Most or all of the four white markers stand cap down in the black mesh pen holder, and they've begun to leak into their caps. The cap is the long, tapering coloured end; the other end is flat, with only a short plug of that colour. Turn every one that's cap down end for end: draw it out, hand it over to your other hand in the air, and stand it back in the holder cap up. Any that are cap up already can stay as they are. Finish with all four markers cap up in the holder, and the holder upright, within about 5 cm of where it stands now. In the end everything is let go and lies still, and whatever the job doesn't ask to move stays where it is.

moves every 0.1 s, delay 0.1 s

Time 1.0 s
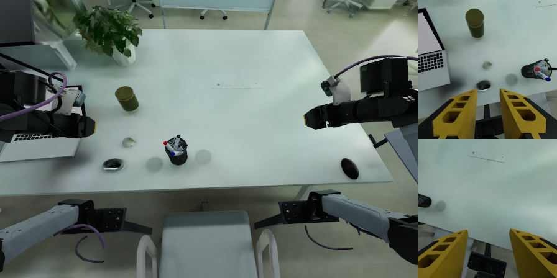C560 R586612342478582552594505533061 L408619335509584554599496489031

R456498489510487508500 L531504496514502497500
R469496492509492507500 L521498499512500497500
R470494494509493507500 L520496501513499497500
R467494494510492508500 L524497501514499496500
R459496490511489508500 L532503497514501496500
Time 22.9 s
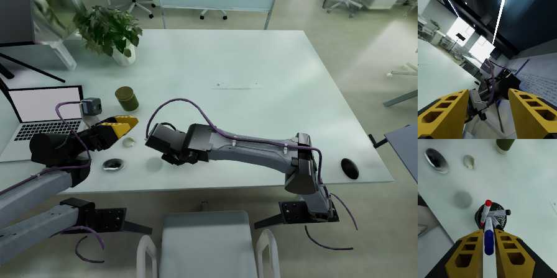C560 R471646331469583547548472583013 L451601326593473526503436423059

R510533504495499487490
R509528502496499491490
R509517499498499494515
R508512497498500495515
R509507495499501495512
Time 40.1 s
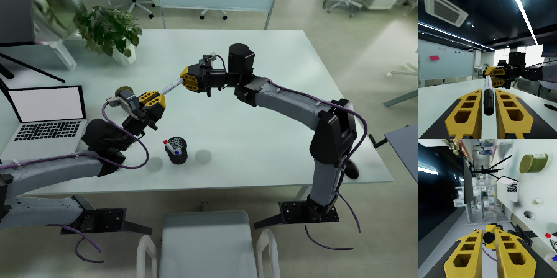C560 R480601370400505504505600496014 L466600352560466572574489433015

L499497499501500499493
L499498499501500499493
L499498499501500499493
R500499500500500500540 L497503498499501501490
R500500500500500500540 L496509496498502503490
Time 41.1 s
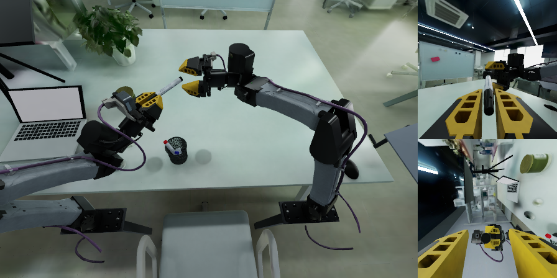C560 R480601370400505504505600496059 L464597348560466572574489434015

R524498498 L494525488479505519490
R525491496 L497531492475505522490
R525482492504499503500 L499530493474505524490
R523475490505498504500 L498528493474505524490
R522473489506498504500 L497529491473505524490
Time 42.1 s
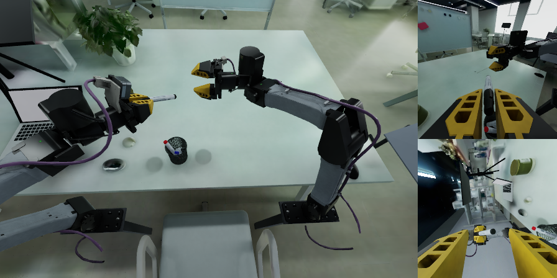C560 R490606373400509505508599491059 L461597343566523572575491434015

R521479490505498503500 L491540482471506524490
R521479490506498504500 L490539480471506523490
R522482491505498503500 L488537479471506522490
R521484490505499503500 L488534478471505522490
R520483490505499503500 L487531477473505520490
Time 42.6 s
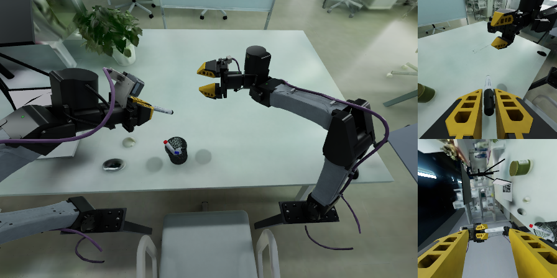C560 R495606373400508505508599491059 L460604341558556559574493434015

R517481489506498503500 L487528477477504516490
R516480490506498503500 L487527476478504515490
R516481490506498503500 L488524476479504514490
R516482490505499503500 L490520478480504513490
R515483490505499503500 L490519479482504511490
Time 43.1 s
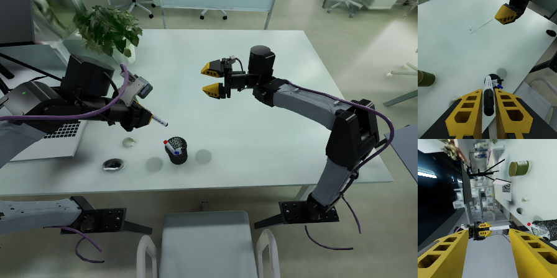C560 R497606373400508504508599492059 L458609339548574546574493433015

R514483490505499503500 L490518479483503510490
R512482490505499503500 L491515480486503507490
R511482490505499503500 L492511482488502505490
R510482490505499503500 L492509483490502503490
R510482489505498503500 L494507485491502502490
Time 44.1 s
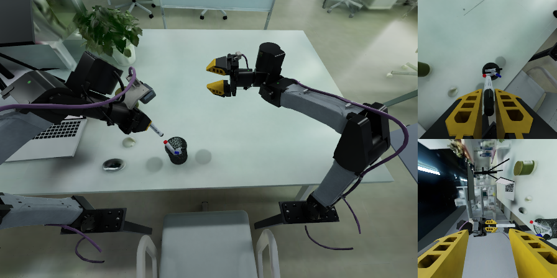C560 R501600370400505503505600497059 L457613334543584534573490432015

R499506501 L498501497
R499505502
R499506502
R499505502
R499505502 L499500502
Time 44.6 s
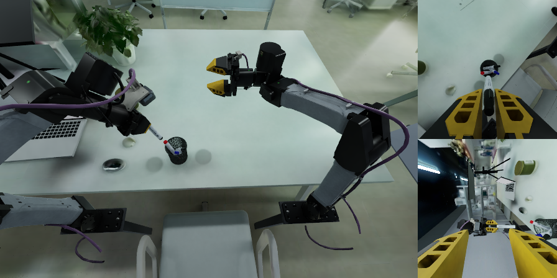C560 R501600370400505503505600497059 L456613333543584532573489432015

R499505502
R499505501
R499505502
R499505502
R499505502
R499505501
R499505501
R499505502
R499505501
R499504501
R499504501
R499504501
R499503501
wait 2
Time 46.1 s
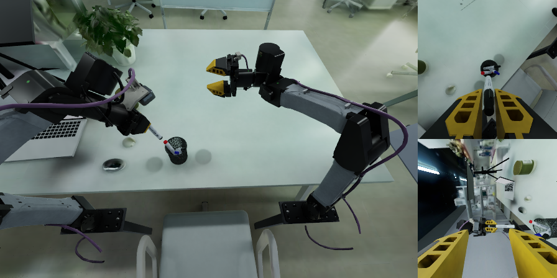C560 R501601370400506503505600496059 L456613333543584532573489432015

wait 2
L504504504
L508507508501499500490
L517514517503497499490
L524521524503496499490
L522519522502497500490
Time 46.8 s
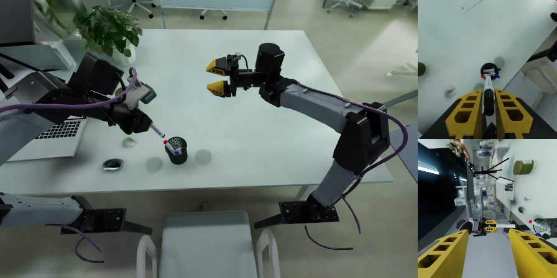C560 R501601370400506503505600496059 L459615337544582535574488434015

L522522520502497500490
L522523518503498500490
L517525512
L513524508501499502490
L508516504
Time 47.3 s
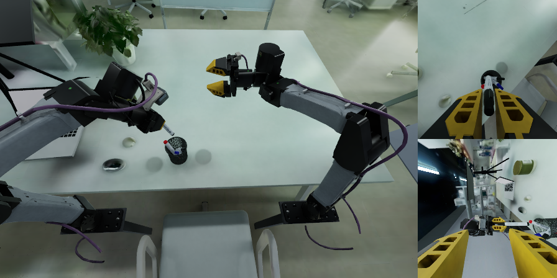C560 R501601370400506503505600496059 L464624342543582537576488437015

L507508503
L506505502
L505506501
L505507499
L504506499
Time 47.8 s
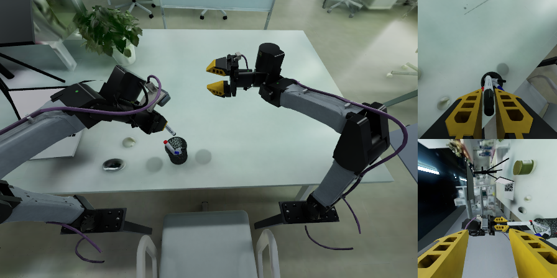C560 R501601370400506503505600496059 L465625343543582538577489437015

L501507499497500505490
L499506498494500507490
L500514499490500511490
L502518499487500513490
L502523498486500515490
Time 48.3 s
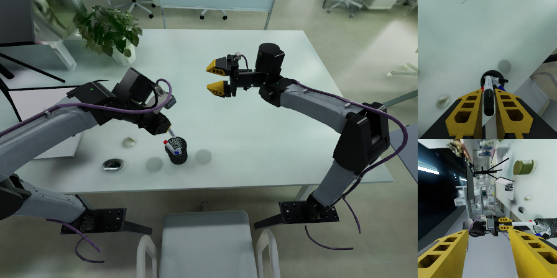C560 R501601370400506503505600496059 L468631344536588532577491437015

L499528497484500516490
L497528496484500517490
L496527497484500517490
L495527495485500516490
L494528493486500515490
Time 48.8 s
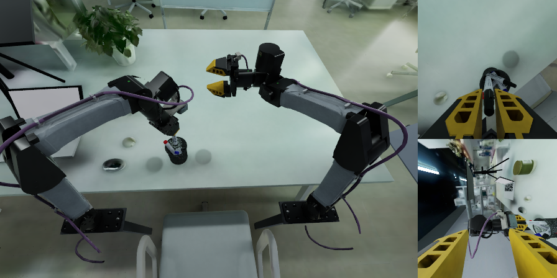C560 R501601370400506503505600496059 L470644347519597516579494438015

L493526490487500514490
L493523490488500512490
L494517491492500508490
L495512492495500505490
L494505492497500503514
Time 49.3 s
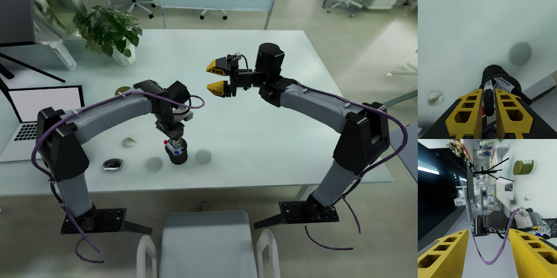C560 R501601370400506503505600496059 L471655347509599506579497439015

L494504492497500503513
L492499491495501502510
L492493491494501501500
L492491491494501502500
L493488493494501502500
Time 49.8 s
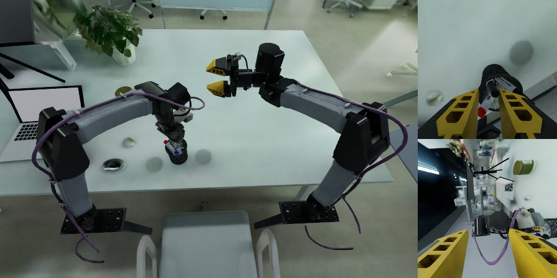C560 R501601370400506503505600496059 L471656346509599506579497439026

L494480492495502501500
L493475492495502500500
L490474491495501495500
L487472491496501490500
L482476489496500485500
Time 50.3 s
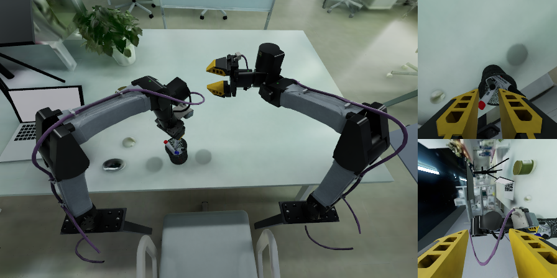C560 R501601370400506503505600496059 L471651347512599506579494439026

L478478488496500480500
L480481487497500476500
L484485490498500473500
L489488491498501472500
L493487492499502474500
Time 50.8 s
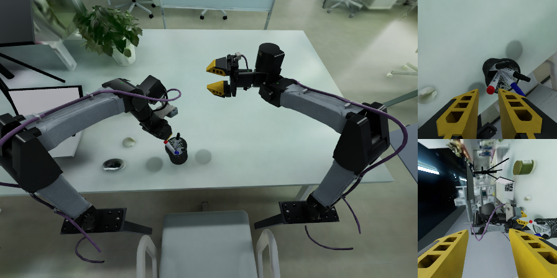C560 R501601370400506503505600496059 L460650344532595503580474446026

L498485494500502476500
L502483494501504481500
L502483494501504483500
L500484494501503484500
L496486492500502485500
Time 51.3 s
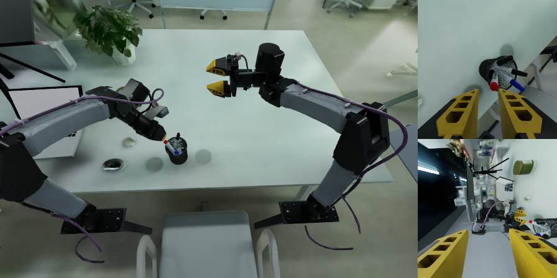C560 R501601370400506503506600496059 L458651343548588503576460449026

L496485492500502486500
L498483493501503487500
L498483494501503487500
L499483493501503489500
L500484493501503491500
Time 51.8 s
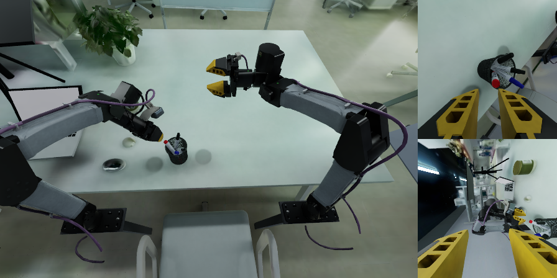C560 R501601370400506503506600496059 L456651343556583503573453451026

L502484493501504492500
L501484493501504493500
L501485493501504494500
L500485493501503494500
L500487494501503495500
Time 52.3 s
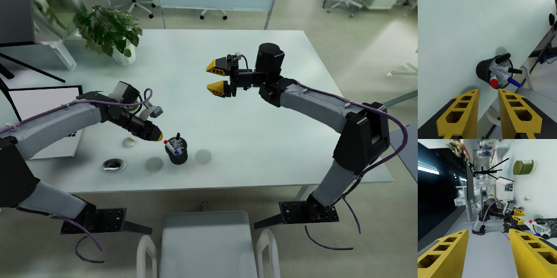C560 R501601370400506503506600496059 L456649343559581504570451449026

L499492494499502497500
L499499494
L499502496
L499502497
L499502499
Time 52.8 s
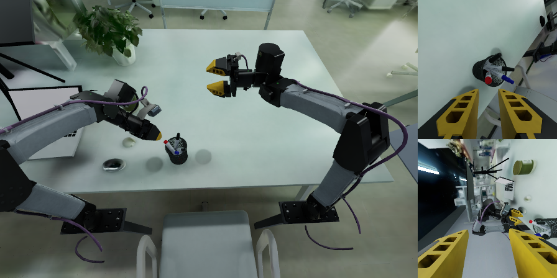C560 R501601370400506503506600496059 L456646341562579502568448447026

hold
hold
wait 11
L504505502
L508510502
L512514502
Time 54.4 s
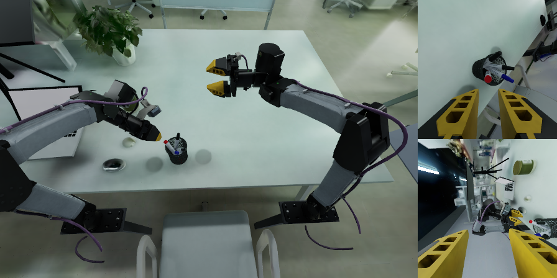C560 R501601370400506503506600496059 L456647341561579502568448448026

L515517502
L512515501
L509511500
L505507501
L504507500
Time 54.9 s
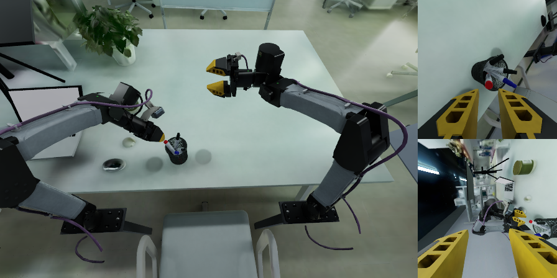C560 R501601370400506503506600496059 L459649342562578502568448448026

L504507499
L504507499
L504509499
L504509500
L506512500
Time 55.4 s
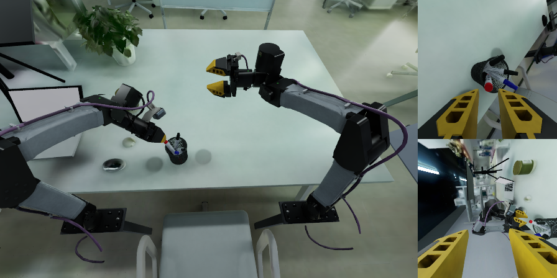C560 R501601370400506503506600496059 L460652342561579502568448448026

L508513499
L508511499
L506508500
L504504502
L502502502
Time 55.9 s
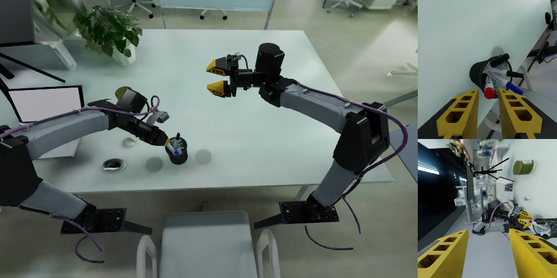C560 R501601370400506503506600496059 L462655341561579502568448448026

L501502501
L501502500
hold
hold
L500502500500500500480
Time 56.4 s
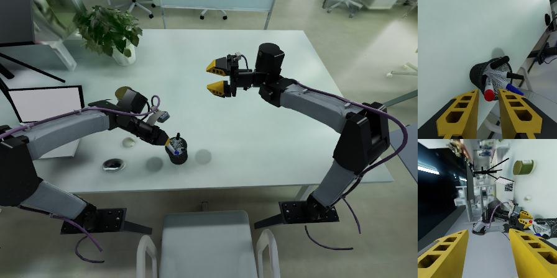C560 R501601370400506503506600496059 L463655341561579503568448448026

L500501500500500500480
L500500500500500500491
L499500500500500500492
L499493500501500500492
L499485500502500499492
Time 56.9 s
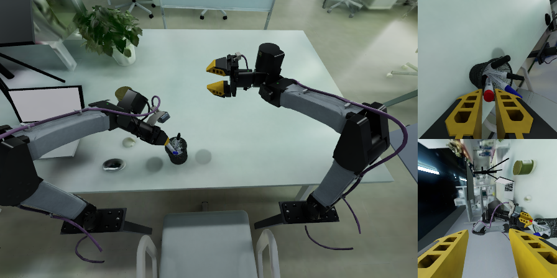C560 R501601370400506503506600496059 L463655341561579503568448448015

R501498499501500501500 L499481499503500501490
R502497497502500501500 L499478499504500503490
R502498495504501501500 L498469499507500507490
R502497493506501502500 L497461499510500511490
R503495491509502503500 L494450500512501511490
R504490489512503504500 L490443501512501510490
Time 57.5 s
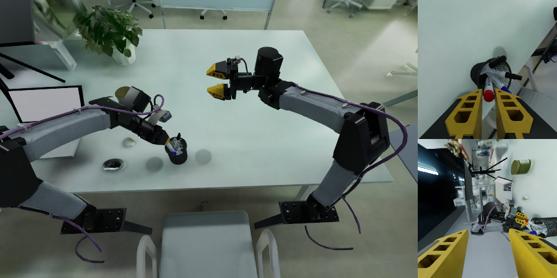C560 R501606370400506503506600496059 L464651341553584506572458445015

R505486486515504505500 L483442503507500506490
R505480482519505506500 L479445504502500503490
R504475479521505507500 L478447501500501500490
R504475480522505507500 L477450501498501498490
R505476482522506508500 L483457497499499491490
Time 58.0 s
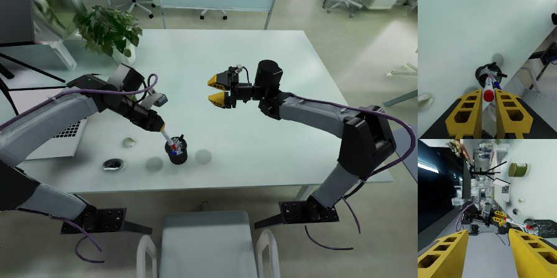C560 R502610364400504508505600508059 L459630346551585513575464444015

R505479483521506507500 L491461494500498484490
R505479484521506507500 L498469492499498478490
R505478483521506508500 L503468491500497474490
R506477483522506508500 L508467494502497471490
R506478483522506508500 L511466498503496469490
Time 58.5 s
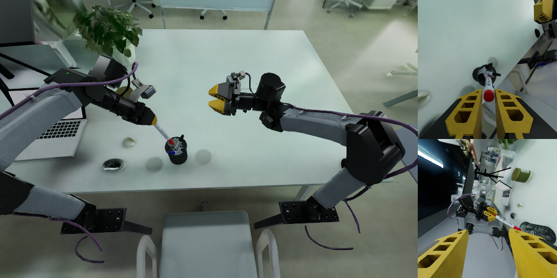C560 R503613359401500512503598522059 L457626345564576513570449450015

R506477483522506508500 L512466501504496468490
R506477483521507508500 L513464502505496468490
R506477483521507508500 L514462503506496468490
R506477483521507509500 L514460503507495467490
R506478484521507509500 L513458503507495466490
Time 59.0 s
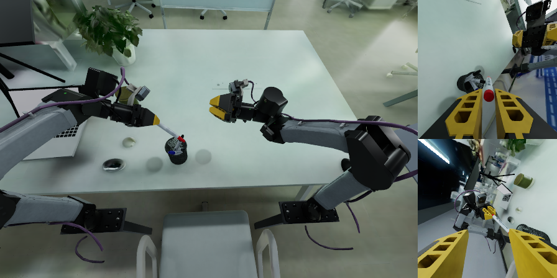C560 R504615353401494516501593538059 L461626344582554518556429458015

R507479484521507509500 L512455503508495466490
R507478484521507508500 L512451504509495466490
R508477484521506509500 L512449503510495465490
R507476485520506509500 L513448500511496466490
R507476487519506508500 L512447498512497468490
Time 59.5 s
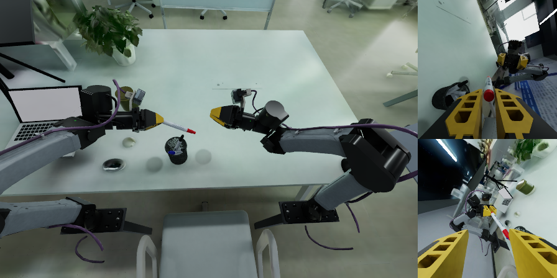C560 R505618348403488519499585552059 L464625346592526529535412467015

R506476490515505507500 L511447496513498473490
R506477492513505507500 L508449498513497476490
R506478493511504506500 L506456500512496478490
R505480492511504506500 L506464501509495479490
R504481493509503505500 L503471502508496484490
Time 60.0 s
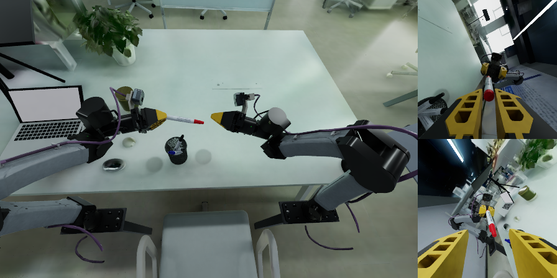C560 R506617345404483520498579561059 L469617344595501531513408463015

R504481494508503505500 L501472502508495486490
R504482495508503505500 L500471502508495487490
R504483495507503504500 L500476501507496490490
R503484496506502504500 L498481501506497492490
R503484497505502504500 L497483502506497494490
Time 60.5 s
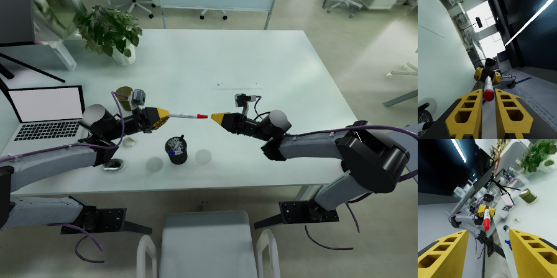C560 R506616345404481520498577564059 L471614345594490533504408462015

R503484497504502504500 L497484501506497496490
R503485497504502503500 L497485501506497496490
R503486497503502503500 L497486501505497497490
R503489498503501502500 L498487500505498497490
R502494499 L498490499504499498490
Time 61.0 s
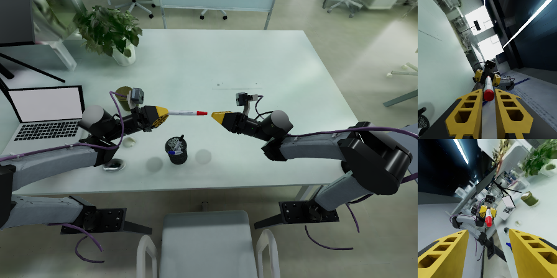C560 R506613344405477521497574567059 L471612345593487535503408460015

L499492499503499499490
L499494499
L499496499
L499496498
L499496498
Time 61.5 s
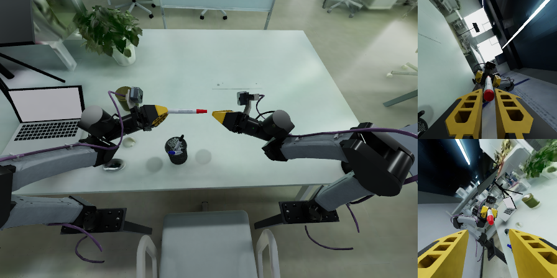C560 R507612344405477521497574567059 L470611345592486536502409458015

L500498499
hold
L501502501
hold
L501502501
L500502501
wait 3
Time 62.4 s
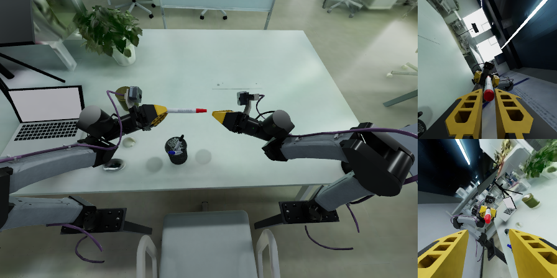C560 R507612344405477521496574567059 L470610345592485535502410457015

hold
hold
hold
hold
R494500501499501500500
R489498501
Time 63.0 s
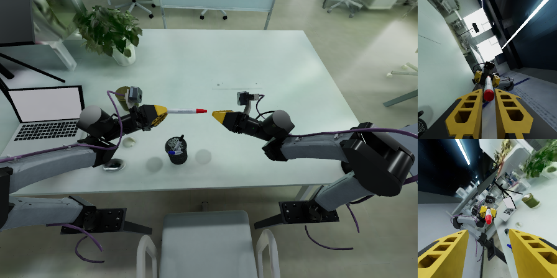C560 R507612344405477521497574567059 L470610345592486536502409458015

R479495504500502502500
R470491506500503503500
R466491511501503503500
R467498514499503500500
R474506515498503499500
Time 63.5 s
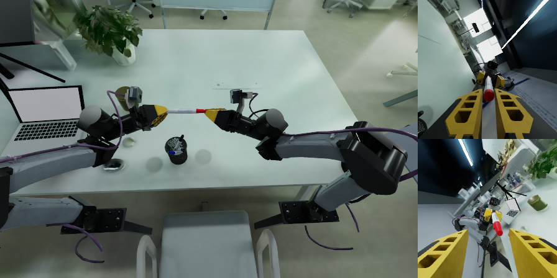C560 R498607343406473520494573568059 L470610345592486536502409458015

R480507512498503498500
R486509510498503498500
R489509508499502498500
R490508508
R490507507
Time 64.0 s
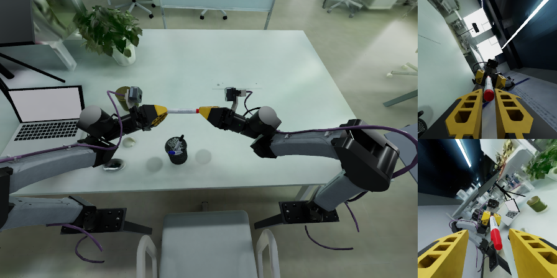C560 R496608344406474522496574568059 L470610345592486536502409458015

R490507507499501499466
R491507507499501499466
R493507505499501499463
R496503502500500500480
R498499500500500501492
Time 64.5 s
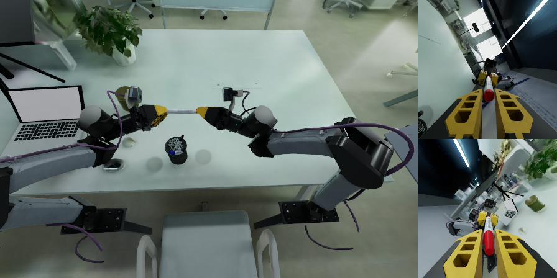C560 R494610346406476524498574567013 L470610345592486535502410457015

R498499500501500501494
R498499500500500501494
R499499499500500501494
R503498497501499500490 L501500499500501500540
R507497495501498500490 L501499499500501500540
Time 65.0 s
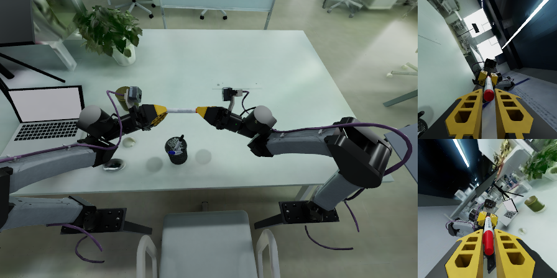C560 R493610346406475524497574567013 L470610345592486536502410457028

R510498495 L499500499500501500532
R514499495501498498490 L497501498500500500507
R517500493501498493490 L492502496
R519501489501498489490 L487503494
R518498488502498483490 L483504491
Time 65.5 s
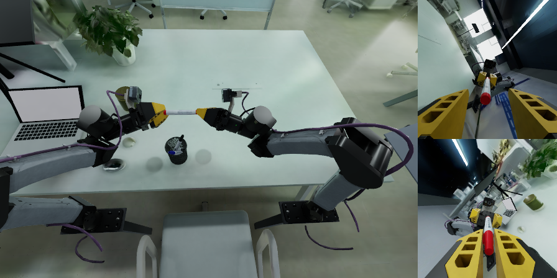C560 R494611345405480523501575566013 L470610345592485536502410457059

R515497489502499479490 L478505490
R510503490501499474490 L479505490
R506506491500500472490 L480505491
R505508489500500471490 L482505491498503500500
R506510488499500470490 L482504491498503500500
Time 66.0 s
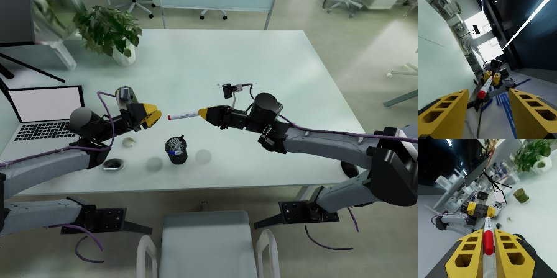C560 R495610344403506524521570568013 L462610345592486538504410457059

R506511487499500469490 L483503490499503500500
R508511488500501469490 L483504490
R511511487500502469490 L483505490498503500500
R512514487500502469490 L483505491498502499500
R513519489499502470490 L484503490
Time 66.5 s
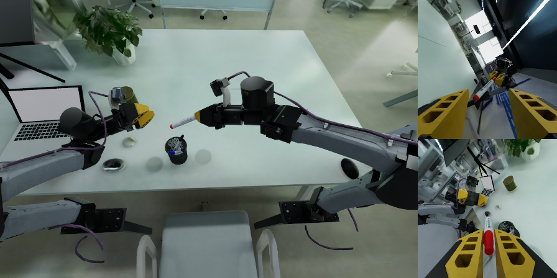C560 R493608339410537524542558570013 L456610344592486537504410457059

R512524492498502471490 L486503490
R512528494497502473490 L488503491
R512527493496502474490 L488503491
R512522492497502476490 L488504491
R512516493498502480490 L490504491
